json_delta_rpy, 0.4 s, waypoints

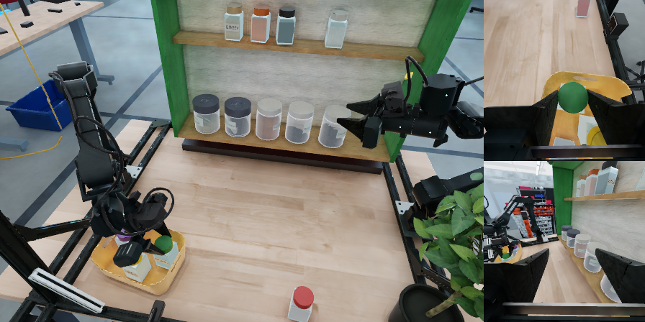R 50 -193 337, 38 91 -18, 92 -38 0, 74. L -228 213 90, 1 -58 -82, -100 1 -1, 43. Camera -593 -34 717, 74 11 -66, 16 -99 1

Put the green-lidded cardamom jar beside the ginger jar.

{"right": {"position": {"x": 0.0, "y": 0.0, "z": 0.3}, "grip": 0.93}, "left": {"position": {"x": 18.6, "y": -12.2, "z": 93.2}, "rotation": {"roll": 8.2, "pitch": 4.1, "yaw": 13.7}, "grip": 0.33}}
